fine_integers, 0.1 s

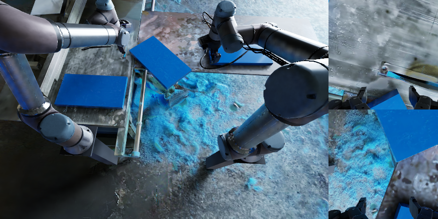R 467 -237 171, 10 -6 -99, 94 34 8, 73. L 586 286 90, 9 -7 -99, 96 29 7, 72. Camera -205 3 906, 42 0 -91, 4 -100 2
46704,-23729,17050,17445,24691,153,7263,58623,28610,9002,18094,24238,-40,7243

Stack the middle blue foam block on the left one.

48978,-16604,10293,21872,22406,64,6757,62346,24732,9123,21406,21028,12,7214
